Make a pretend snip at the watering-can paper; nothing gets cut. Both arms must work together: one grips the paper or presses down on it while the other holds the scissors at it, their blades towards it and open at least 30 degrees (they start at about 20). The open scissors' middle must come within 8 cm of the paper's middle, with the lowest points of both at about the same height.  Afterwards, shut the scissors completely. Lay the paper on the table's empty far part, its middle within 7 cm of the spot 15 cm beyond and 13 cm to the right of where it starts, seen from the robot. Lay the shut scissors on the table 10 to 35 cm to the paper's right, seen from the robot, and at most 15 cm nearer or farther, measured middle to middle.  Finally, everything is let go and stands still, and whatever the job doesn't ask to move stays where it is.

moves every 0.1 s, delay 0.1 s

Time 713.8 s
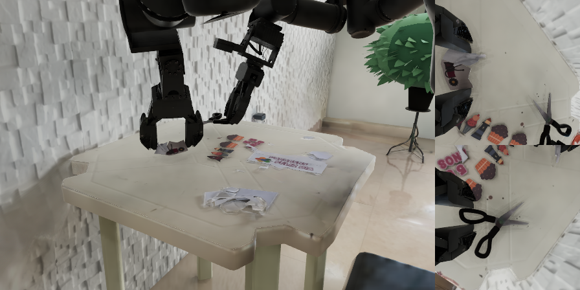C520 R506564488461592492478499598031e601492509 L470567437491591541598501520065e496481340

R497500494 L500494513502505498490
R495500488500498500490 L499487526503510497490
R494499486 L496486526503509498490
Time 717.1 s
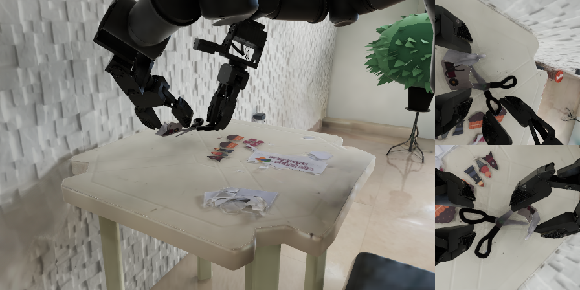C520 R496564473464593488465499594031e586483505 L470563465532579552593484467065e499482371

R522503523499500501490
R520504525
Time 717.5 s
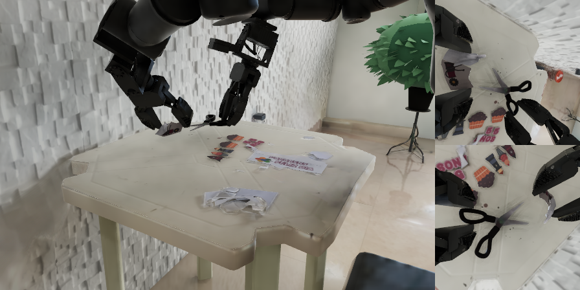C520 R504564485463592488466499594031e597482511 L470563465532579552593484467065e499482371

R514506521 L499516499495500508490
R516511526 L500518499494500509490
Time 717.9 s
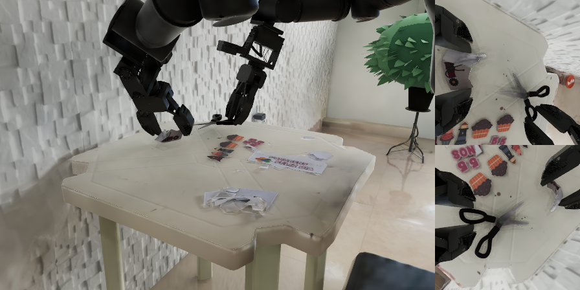C520 R508567493462591487466499594031e604481514 L469569464523585547595491469065e500482371

R506514507 L500509501494501509490
R503511502499500500514e505507499 L500506501496500507490
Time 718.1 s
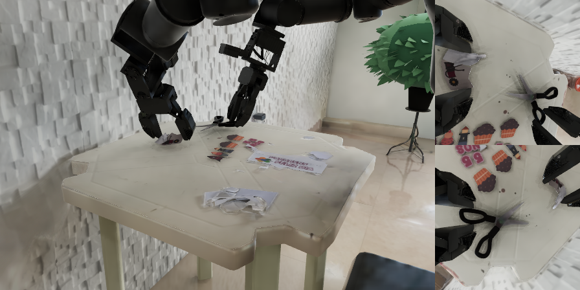C520 R509569495462591487466499594031e606481515 L469572464518589543595496469065e500482372

R502507501499500500514e503506499 L501505501498500504490
R500494500499500500512 L500503501500500501519
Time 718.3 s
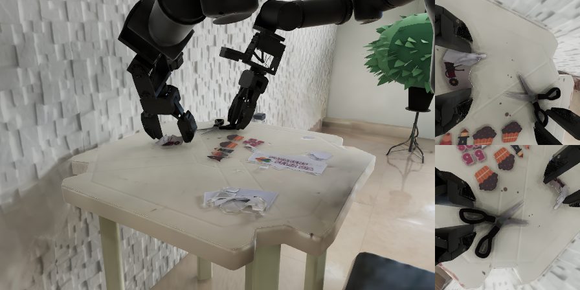C520 R510571495462591486465500594034e606482515 L469573464514590541595499469065e500481373

R499484501500500500506 L499502501500500501519
R488487501500495500515 L500502502500500501516
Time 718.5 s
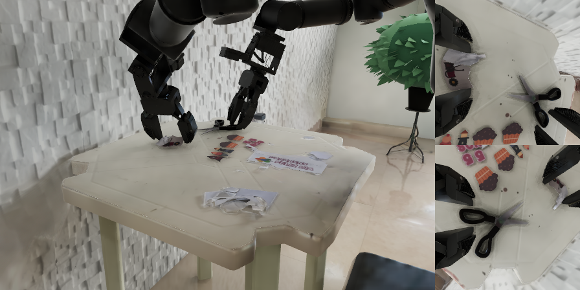C520 R510570495462591486465500594042e606482515 L469573464514590540595500469070e500482373

R479494500500490500514 L500502502500501500508
R478502500500489500523 L500491500
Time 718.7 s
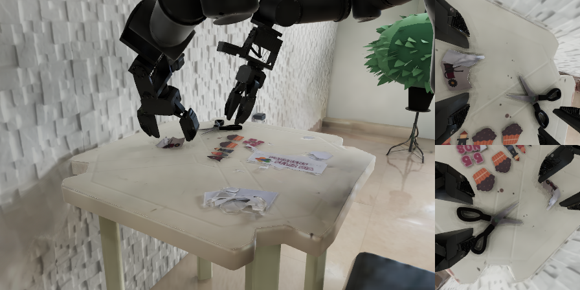C520 R507567495462591484460500592049e604480514 L469573465514590541595500469081e500482373

R481505501501489500517 L500480497
R484508502501489499515 L499470492
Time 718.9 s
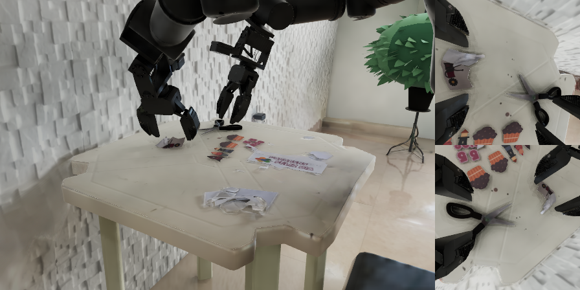C520 R502567495464591480452500588061e599479513 L469572464514591540595499468083e500481372

R486509500500490499509 L499468488
R492507502500494499500 L498478491
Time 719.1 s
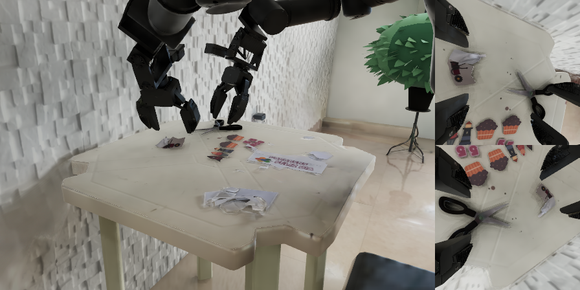C520 R498568495466591478445500584070e595479511 L470566462514591540595499468082e498478369

R499507502 L499484490e495497483
R501507502 L501487487e496498481
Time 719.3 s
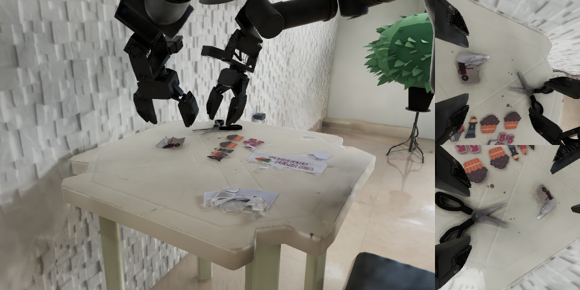C520 R497570495467591476442500582073e593479510 L469562460514591540595500468082e496475365

R501508500 L500488487
R502509500 L500490489
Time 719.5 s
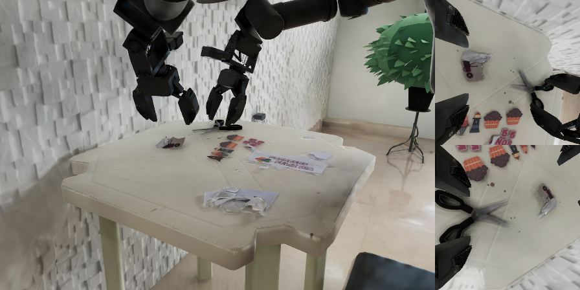C520 R497570495467591477442500582073e593479510 L469560457514591540595499468082e495475362

R502507500 L500490493
R501506500 L499493494
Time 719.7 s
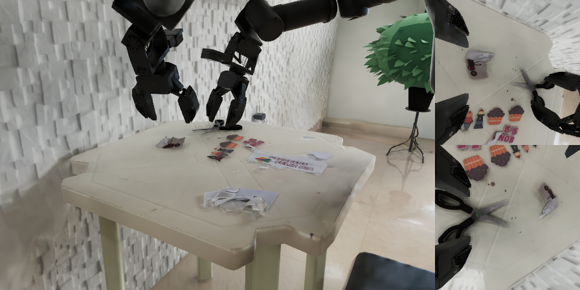C520 R497572495467591476442500582073e593480510 L470558455514591540595499468082e495474359

R501505499 L499495496
R502502500500500500484 L499497499
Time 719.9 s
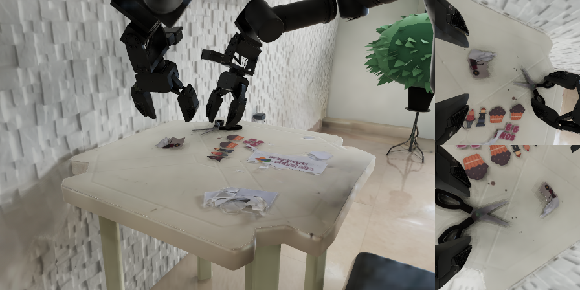C520 R497572495467591477442500582073e593480510 L470557453514591540595499468082e494474357

R504499502500500500484 L500498501
R504497502500500500472
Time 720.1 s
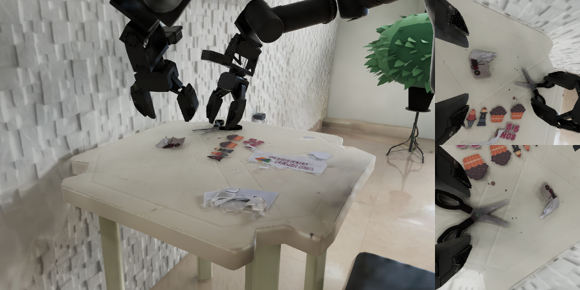C520 R497572495467591476442500582068e593480510 L469557453514591540595499468082e494473357

R503496501500501500479
R502495501500500500471
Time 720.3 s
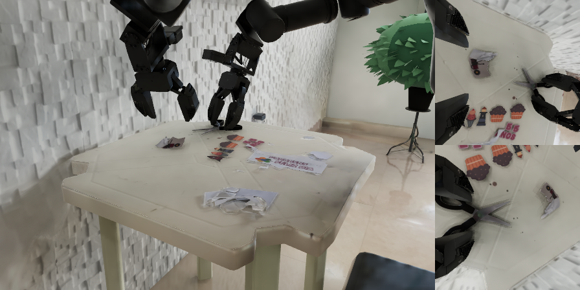C520 R498572496467591477442500582052e594480510 L470557453514591540595499468082e494473357

R502496501500500500479
R502498502500500500477
